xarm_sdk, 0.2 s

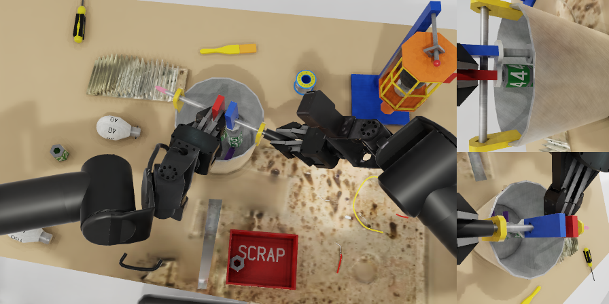R 447 -72 181, 18 69 -70, 95 -31 -5, 20. L 470 59 204, 81 -27 -52, 31 95 0, 12. Camera 159 1 1087, 27 3 -96, 10 -99 0
right.set_servo_cartesian([447.4, -72.5, 180.8, -175.6, -45.4, 69.0])
right.set_gripper_position(160)
left.set_servo_cartesian([470.0, 59.1, 204.0, -179.9, 58.8, 162.0])
left.set_gripper_position(97)

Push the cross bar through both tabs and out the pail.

right.set_servo_cartesian([448.6, -70.5, 181.7, -175.6, -45.5, 69.2])
right.set_gripper_position(0)
left.set_servo_cartesian([470.1, 59.2, 204.1, -179.8, 58.9, 162.0])
left.set_gripper_position(0)
